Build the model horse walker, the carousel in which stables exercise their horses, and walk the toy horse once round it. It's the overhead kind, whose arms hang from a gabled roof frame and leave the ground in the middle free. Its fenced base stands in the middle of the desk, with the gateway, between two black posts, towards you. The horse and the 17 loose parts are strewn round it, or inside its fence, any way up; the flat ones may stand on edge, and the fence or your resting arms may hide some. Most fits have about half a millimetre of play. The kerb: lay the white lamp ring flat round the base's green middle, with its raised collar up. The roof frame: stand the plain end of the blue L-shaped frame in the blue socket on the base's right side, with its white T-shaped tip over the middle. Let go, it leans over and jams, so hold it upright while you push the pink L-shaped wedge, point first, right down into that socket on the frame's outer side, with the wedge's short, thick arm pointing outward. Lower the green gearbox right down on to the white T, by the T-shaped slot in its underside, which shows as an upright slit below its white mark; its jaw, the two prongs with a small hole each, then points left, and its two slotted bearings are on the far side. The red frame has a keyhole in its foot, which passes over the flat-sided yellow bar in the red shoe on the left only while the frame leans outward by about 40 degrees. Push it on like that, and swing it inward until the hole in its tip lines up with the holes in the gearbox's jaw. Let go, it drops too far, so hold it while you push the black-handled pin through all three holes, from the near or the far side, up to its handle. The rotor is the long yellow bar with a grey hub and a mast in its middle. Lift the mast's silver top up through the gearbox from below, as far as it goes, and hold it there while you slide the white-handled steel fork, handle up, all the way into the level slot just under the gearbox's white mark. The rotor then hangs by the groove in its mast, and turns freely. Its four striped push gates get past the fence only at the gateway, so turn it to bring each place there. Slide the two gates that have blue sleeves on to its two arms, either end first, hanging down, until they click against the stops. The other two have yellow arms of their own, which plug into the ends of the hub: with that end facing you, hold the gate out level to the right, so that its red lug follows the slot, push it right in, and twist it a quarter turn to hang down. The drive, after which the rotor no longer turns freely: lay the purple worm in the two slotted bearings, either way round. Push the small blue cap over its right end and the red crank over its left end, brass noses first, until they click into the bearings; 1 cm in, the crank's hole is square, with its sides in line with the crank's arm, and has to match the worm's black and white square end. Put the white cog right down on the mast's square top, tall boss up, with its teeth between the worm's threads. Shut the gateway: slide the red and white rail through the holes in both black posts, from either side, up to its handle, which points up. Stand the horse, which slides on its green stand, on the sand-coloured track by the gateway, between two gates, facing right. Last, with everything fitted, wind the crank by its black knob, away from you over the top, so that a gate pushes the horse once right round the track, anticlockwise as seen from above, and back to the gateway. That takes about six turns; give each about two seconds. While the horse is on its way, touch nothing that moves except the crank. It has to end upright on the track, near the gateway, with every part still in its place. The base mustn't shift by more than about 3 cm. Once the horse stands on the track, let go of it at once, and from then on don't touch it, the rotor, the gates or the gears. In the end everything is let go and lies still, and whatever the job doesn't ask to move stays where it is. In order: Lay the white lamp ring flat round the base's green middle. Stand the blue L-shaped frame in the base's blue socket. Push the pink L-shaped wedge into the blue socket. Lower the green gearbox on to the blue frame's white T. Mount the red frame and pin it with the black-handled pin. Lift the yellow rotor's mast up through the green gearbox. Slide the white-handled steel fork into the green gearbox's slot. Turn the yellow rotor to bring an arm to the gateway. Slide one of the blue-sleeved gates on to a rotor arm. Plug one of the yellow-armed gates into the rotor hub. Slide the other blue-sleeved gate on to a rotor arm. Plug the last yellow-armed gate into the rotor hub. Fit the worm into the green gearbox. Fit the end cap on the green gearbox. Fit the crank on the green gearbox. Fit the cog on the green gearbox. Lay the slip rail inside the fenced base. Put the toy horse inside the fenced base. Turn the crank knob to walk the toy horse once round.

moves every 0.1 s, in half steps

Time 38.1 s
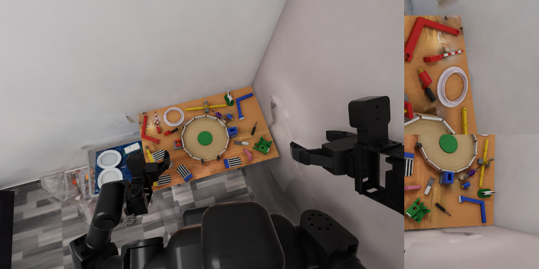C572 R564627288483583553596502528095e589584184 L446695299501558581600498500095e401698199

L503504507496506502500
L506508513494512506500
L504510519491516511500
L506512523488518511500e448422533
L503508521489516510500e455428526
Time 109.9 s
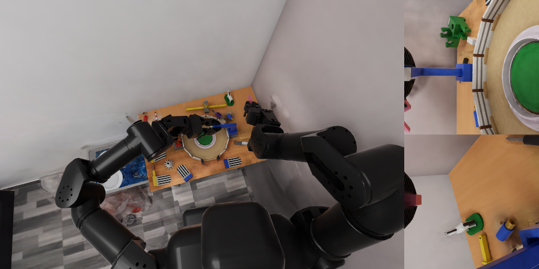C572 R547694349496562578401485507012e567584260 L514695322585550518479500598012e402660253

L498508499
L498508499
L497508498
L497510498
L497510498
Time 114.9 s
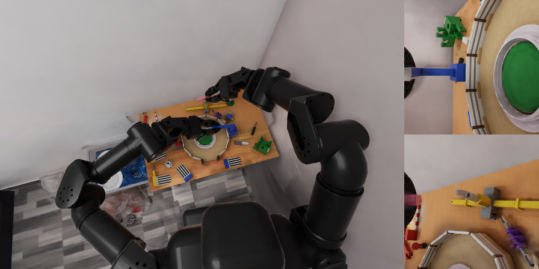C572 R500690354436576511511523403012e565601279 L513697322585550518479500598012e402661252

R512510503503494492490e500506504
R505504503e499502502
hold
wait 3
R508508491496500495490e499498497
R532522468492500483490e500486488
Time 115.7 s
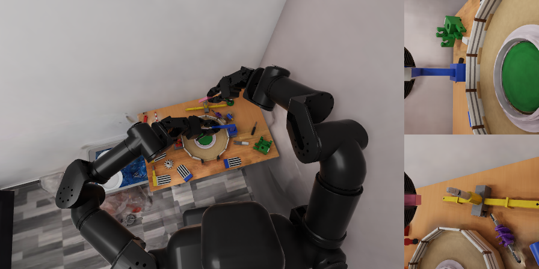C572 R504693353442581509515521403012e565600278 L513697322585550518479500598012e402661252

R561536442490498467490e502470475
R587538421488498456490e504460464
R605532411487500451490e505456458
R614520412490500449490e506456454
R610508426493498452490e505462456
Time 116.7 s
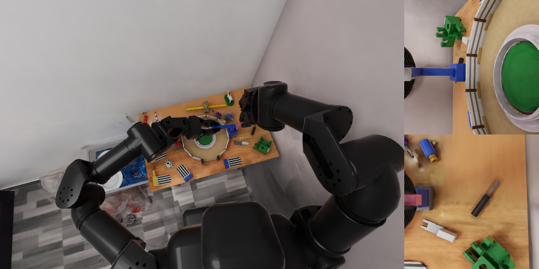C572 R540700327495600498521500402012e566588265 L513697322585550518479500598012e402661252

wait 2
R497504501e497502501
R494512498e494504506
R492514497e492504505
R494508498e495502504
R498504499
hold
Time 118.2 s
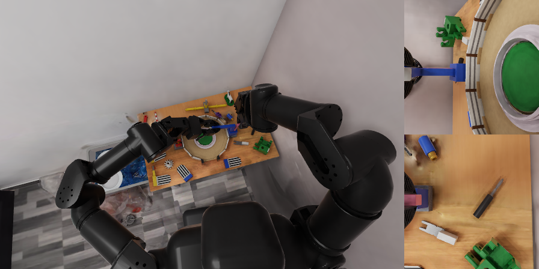C572 R538704327498600498521499402012e565590268 L513697322585550518479500598012e402661252

R496500500
R496500500
R496500500
R497500498
R497500498
R497500498
R497500498
R497500498
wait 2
R496502500e500500500
R496508500501500498490e500504504
R496510500e498506506
R495508497e498504503
R497504498
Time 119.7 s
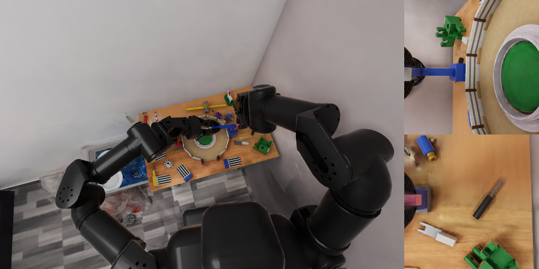C572 R538705327499600499521499402012e565591269 L513697322585550518479500598012e402661252

R497502498
R497502498
R497502498
R497502498
R497500498
R497500498
R497500498
R497504498500500496490e493504503
R495510497501500487490e490512512
R492514497503498481490e488518518
R494510498503500485490e492516516
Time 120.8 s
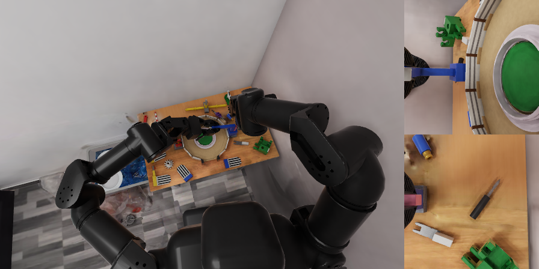C572 R537707327509600501521499402012e563592271 L513697322585550518479500598012e402661252

R496506500e496508507
hold
hold
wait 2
R498516499e500508507
R500546500e499522523
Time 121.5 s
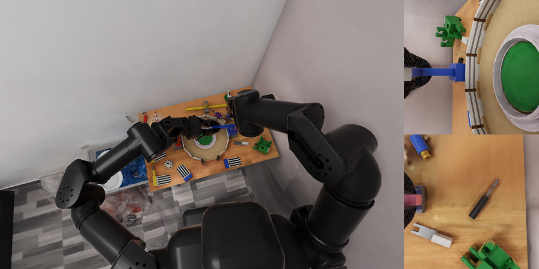C572 R537709327510599502520499402012e563594272 L513698322585550518479500598012e402661252

R501556498e500528529
R499534497e501518517
R500524500e500512512
R498520499
R501512498
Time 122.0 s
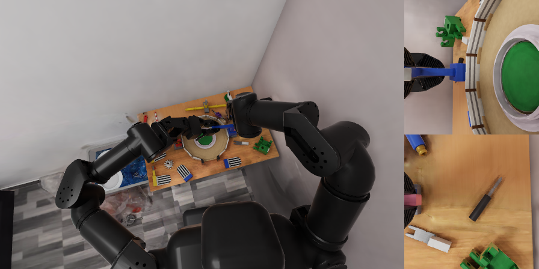C572 R536714327510599501520499402012e563597275 L513697322585550518479500598012e402661252

R501510498
R501510498
R501508498
R501508498
R501508498
R501508498e497502501
R504504498e498498499
R504502498e499498497
R504504498e498498499
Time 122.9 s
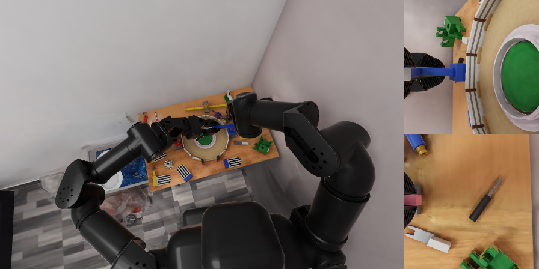C572 R536714327510600502521500402012e563596275 L513697322585550518479500598012e402661252

R504504498
R504504498
R504504498
R504504498
R504504498
R504504498
R504504498
R504504498
R504504498501500498514
R504504498501500498507
R504502498
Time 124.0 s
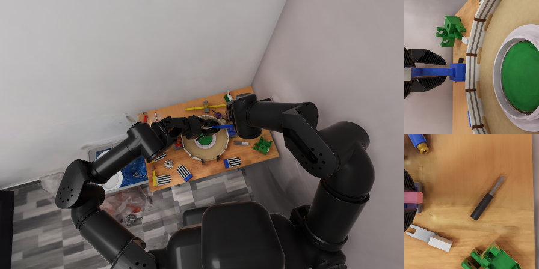C572 R536714326510600502521500402018e562596275 L513697322585550518479500598012e402661252

R505498503
R505500503
R505500503
R505498503
R505498503
R505500503
R505500503
R505498503
R505498503
R505498503
R505500503
R505500503
R505500503
R505500503
R505500503
R505500503
R505500503
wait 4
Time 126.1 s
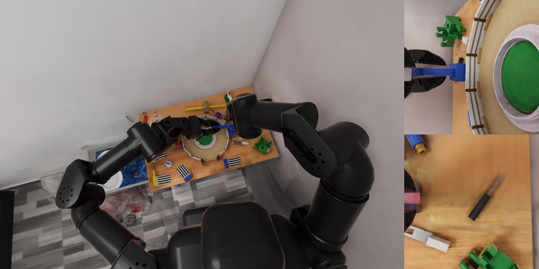C572 R537714327510599502521500402018e562596275 L513697322585550518479500598012e402661252

R500500500500500500482
R500500500500500500482
R499500497497500501489
R499500497497500501489
R499500497500500500489
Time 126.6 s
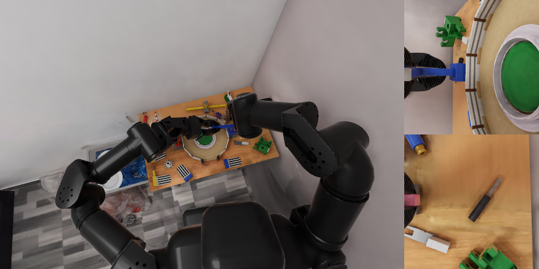C572 R537714327510599502521500402012e562597275 L513697322585550518479500598012e402661252

hold
hold
hold
hold
R499502497e501502503
R500506500e501506506
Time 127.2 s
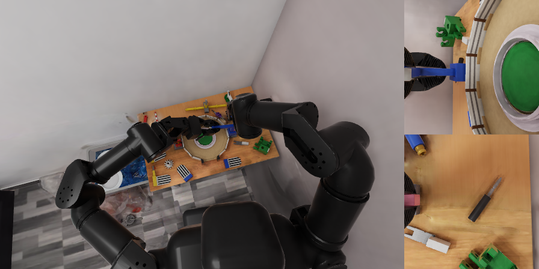C572 R537714327510599502521500402012e562596275 L513697322585550518479500598012e402661252

R500506500499500497490e500508507
R498506499e498506506
R498506499
R500506500
R500506500
R498506499
R498506499
R500506500
R500506500
R498506499
R498504499e502502501
R498502499e502500501
R499500497e501498498
Re501498498
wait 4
R498500499500500500520 L500500500500500500520
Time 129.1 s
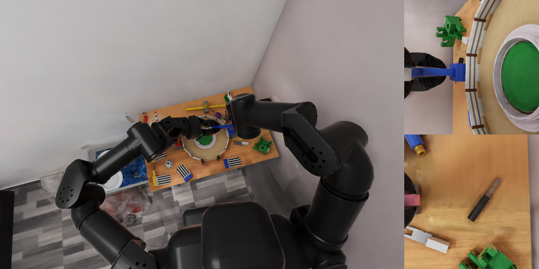C572 R537714327512599502521500402013e563597275 L513698322585550518479500598013e402661252

R498500499500500500520 L500500500500500500520
R500500500500500500517e518508509 L500498500500500500516
R499498502500500500507e520508510 L502490504501500498507
R496502500 L502490504
R496502502 L502490501
